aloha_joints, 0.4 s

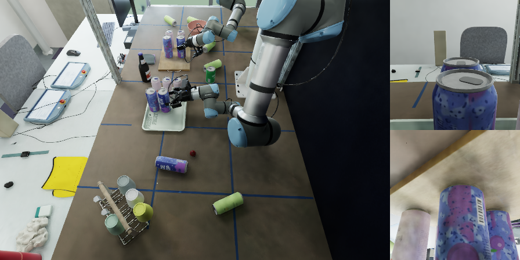R joints 24 -61 100 -109 51 -65, 536 -289 118, 67 -52 -53, 61 79 0, 88. L joints -22 -112 -79 -149 -34 -63, 591 260 104, 96 -1 -27, -1 -100 0, 88. Camera 379 1110 1009, 2 -57 -82, -100 -3 -1
[-0.385, -1.963, -1.387, -2.599, -0.588, -1.104, 1.00, 0.413, -1.071, 1.752, -1.911, 0.889, -1.126, 1.00]

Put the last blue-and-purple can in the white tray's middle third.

[-0.397, -1.688, -1.713, -2.449, -0.790, -1.171, 1.00, 0.361, -1.031, 1.908, -2.147, 0.874, -1.062, 1.00]
